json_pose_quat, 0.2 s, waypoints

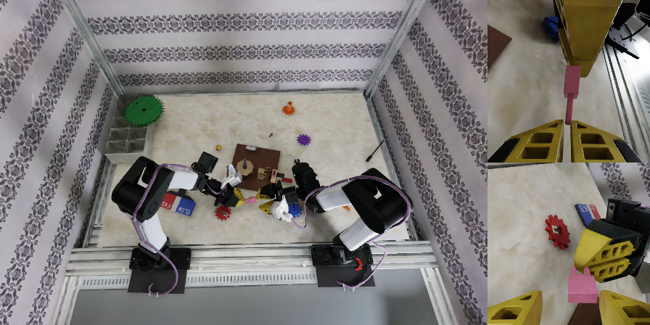R 173 -35 71, -7 94 -33, 52 32 79, 38. L 183 30 58, -30 -87 -39, -85 6 53, 3. Camera -177 22 957, 50 0 -87, -2 -100 -1
{"right": {"position": [0.173, -0.035, 0.071], "rotation": [0.185, -0.202, -0.790, -0.549], "gripper": 0.038}, "left": {"position": [0.183, 0.030, 0.058], "rotation": [0.525, 0.667, -0.502, 0.167], "gripper": 0.003}}

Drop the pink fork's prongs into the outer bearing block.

{"right": {"position": [0.186, -0.024, 0.071], "rotation": [0.167, -0.219, -0.785, -0.554], "gripper": 0.039}, "left": {"rotation": [0.525, 0.666, -0.502, 0.168], "gripper": 0.000}}
